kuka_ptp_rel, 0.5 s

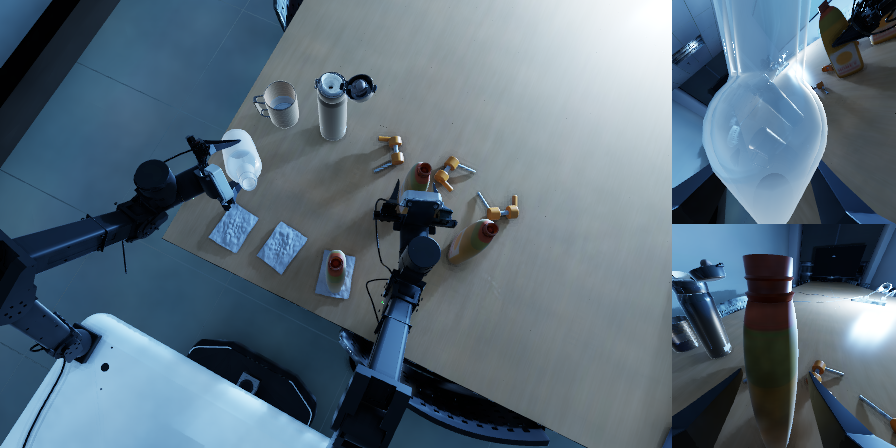R joints 3 129 84 38 -17 -1, 635 -212 126, 92 35 -15, 35 -93 -3, 72. L joints -13 110 60 42 20 48, 514 142 156, 85 -51 -13, -45 -57 -68, 72. Camera 306 -190 973, 21 11 -97, 46 -89 0

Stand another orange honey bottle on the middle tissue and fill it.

R: PTP_REL {A1 0.13, A2 0.81, A3 1.39, A4 -1.05, A5 0.01, A6 -0.03}
R: GRIP(72.3)
L: GRIP(31.1)
